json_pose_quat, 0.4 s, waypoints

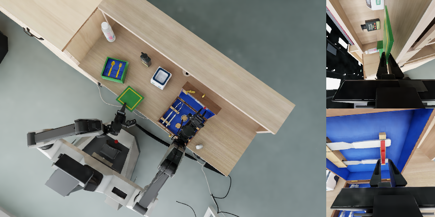R 592 -358 176, 97 -15 -16, -16 -99 -4, 19. L 406 51 64, 95 20 -26, -27 5 -96, 5. Camera 355 -239 1499, 10 6 -99, 51 -86 0
{"right": {"position": [0.592, -0.358, 0.176], "rotation": [0.036, 0.758, -0.076, 0.647], "gripper": 0.019}, "left": {"position": [0.406, 0.051, 0.064], "rotation": [0.493, -0.587, 0.533, -0.358], "gripper": 0.005}}

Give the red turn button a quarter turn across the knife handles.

{"right": {"position": [0.562, -0.353, 0.186], "rotation": [0.034, 0.753, -0.076, 0.653]}, "left": {"gripper": 0.000}}
